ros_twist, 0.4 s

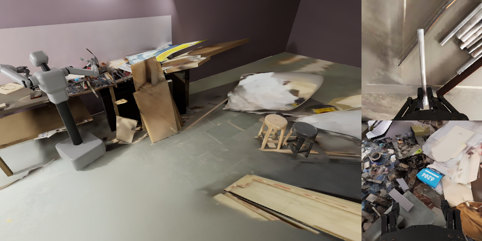R 359 -543 144, 72 40 -57, 48 -88 -1, 72. L 451 99 46, 0 1 -100, -46 89 1, 7. Camera -2399 723 1097, 49 -66 -57, -80 -60 0

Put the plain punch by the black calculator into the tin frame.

right_twist: {linear: {x: 0.000, y: 0.000, z: 0.000}, angular: {x: 0.00, y: 0.00, z: 0.00}}
right_gripper: {position: 0.072}
left_twist: {linear: {x: -0.055, y: -0.014, z: -0.003}, angular: {x: -0.01, y: 0.02, z: -0.67}}
left_gripper: {position: 0.000}
